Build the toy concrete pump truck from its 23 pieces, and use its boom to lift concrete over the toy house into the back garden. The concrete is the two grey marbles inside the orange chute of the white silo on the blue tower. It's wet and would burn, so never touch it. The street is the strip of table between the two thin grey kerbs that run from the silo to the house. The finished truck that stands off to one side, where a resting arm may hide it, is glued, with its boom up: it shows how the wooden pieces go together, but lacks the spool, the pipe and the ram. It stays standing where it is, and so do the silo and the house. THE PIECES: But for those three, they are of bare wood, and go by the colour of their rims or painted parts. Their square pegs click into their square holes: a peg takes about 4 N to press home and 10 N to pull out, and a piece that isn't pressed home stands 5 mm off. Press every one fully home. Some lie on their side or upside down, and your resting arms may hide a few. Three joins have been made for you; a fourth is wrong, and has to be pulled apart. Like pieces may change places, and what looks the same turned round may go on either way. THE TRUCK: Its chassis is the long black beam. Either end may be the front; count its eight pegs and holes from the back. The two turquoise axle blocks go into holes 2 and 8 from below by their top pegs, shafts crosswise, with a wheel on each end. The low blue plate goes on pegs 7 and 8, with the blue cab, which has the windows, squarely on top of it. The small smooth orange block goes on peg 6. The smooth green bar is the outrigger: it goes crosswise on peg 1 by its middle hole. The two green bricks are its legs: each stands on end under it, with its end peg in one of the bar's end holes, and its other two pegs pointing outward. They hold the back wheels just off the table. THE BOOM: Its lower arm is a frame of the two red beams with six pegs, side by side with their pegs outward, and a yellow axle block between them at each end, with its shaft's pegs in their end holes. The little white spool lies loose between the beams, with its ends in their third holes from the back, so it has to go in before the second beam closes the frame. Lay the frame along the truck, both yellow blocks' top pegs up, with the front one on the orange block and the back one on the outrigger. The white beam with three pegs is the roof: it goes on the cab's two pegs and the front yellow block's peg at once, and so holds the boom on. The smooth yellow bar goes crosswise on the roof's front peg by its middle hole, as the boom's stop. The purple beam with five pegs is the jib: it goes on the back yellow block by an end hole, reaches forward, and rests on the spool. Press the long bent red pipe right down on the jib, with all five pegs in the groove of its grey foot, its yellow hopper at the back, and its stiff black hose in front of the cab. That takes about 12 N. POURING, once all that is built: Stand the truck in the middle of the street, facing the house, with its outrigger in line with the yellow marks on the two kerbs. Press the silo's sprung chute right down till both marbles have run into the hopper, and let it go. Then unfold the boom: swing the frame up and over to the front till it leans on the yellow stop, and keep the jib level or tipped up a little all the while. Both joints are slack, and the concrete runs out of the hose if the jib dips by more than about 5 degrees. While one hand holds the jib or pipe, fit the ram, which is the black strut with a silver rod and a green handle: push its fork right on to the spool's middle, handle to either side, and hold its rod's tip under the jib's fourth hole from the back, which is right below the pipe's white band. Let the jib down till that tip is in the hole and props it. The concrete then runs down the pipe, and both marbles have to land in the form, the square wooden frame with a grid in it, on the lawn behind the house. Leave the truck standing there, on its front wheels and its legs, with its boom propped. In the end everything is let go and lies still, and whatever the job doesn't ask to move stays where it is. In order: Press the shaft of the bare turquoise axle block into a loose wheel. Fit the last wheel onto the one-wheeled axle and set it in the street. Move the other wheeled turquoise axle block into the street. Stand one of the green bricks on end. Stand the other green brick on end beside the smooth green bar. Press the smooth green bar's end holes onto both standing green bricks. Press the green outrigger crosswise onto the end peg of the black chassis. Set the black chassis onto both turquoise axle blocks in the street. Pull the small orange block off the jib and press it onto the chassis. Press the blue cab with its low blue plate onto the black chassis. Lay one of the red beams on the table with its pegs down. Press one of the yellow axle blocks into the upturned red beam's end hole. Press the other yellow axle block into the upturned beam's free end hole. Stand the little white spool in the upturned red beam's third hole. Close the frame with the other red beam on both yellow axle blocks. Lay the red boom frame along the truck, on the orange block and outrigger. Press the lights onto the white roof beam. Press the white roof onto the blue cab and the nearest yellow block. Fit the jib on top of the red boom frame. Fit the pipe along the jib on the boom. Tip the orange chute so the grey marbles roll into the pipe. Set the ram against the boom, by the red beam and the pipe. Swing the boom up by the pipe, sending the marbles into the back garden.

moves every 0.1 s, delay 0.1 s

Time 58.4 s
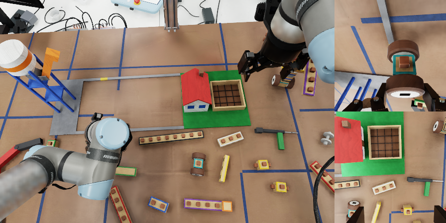C566 R557627326504600502600496501087 L419686313449581527487524404051

L505497524515477478490
L504497524515477478490
L504497524516477478490
L504497525516477479490
L504497525516478479490
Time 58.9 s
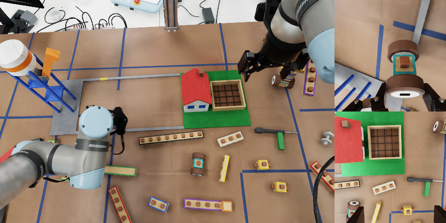C566 R557627326504600502600496501087 L421686319462588529517538409051

L505497525516478479490
L505497525515478478490
L505498524515478478490
L504498524515478478490
L504498524515478478490
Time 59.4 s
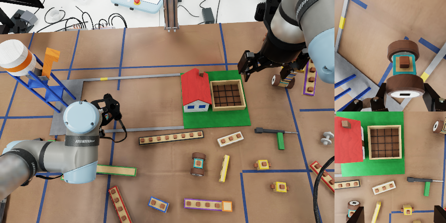C566 R557627326504600502600496501087 L422686327475590536546544423051

L504499523515478478490
L504501522515477478490
L504504522515477478490
L503507520515477478490
L503509520515478479490
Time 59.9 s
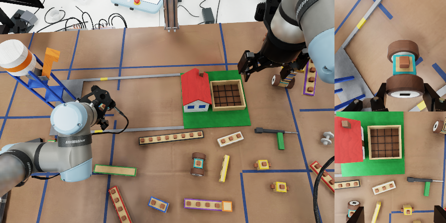C566 R557627326504600502600496501087 L424686333486588545572540443051

L503511519515478479490
L503512519515478479490
L503512518515478478490
L503512518515478478490
L502512518515478478490
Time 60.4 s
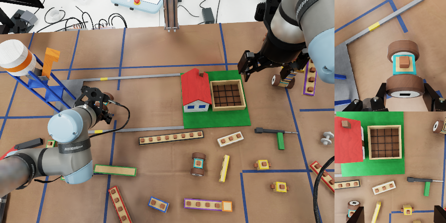C566 R557627326504600502600496501087 L425690339494583556590528468051

L502512517514479479490
L502509514511483483490
L502509512510485485490
L501509511509486487490
L501509510509487488490
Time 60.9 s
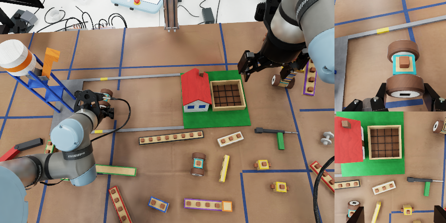C566 R557627326504600502600496501087 L426693344498576565599511490051

L501510508507490490490
L501510506505493493490
L500510504503495495490
L500509503502497497490
L500508502502498498490
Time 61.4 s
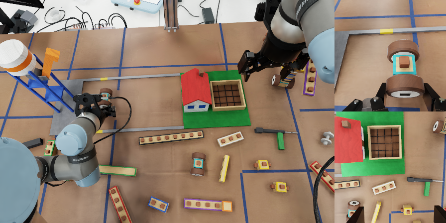C566 R557627326504600502600496501087 L426697346498572570600502500051

L500507502502498498490
L500506502
L500506502
L500505502
L499505502
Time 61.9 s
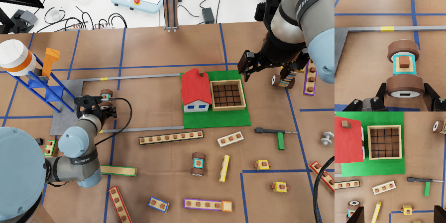C566 R557627326504600502600496501087 L426699346498571571600500502051

L499504502
L499503502
L499503501
L500503501
L500503501
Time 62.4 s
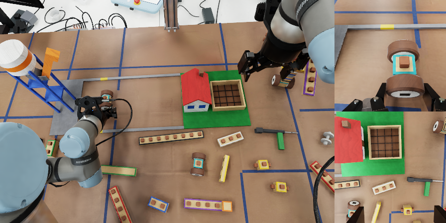C566 R557627326504600502600496501087 L426701346499571571600500502051

L500503501
L500503501
L500502502
L500502502
L500502502
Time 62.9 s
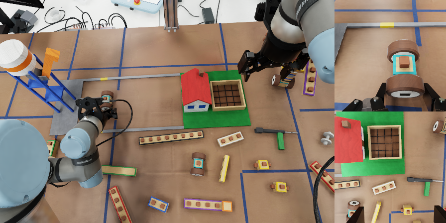C566 R557627326504600502600496501087 L426702346499571571600500502051

L500502502
L500501501
L500501501
hold
hold
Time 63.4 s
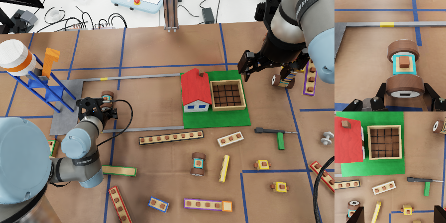C566 R557627326504600502600496501087 L426703346498571571600500502051

hold
L500500501500500500516
L500500501500500500516
L500500501500500500516
L500500501500500500516
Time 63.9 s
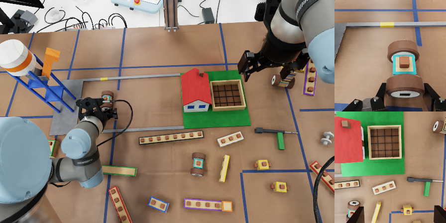C566 R557627326504600502600496501087 L426703346498570571600500502051

L500500501500500500516
hold
hold
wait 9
R497504497500500500464 L500497497
R495509494500501500464 L500494494
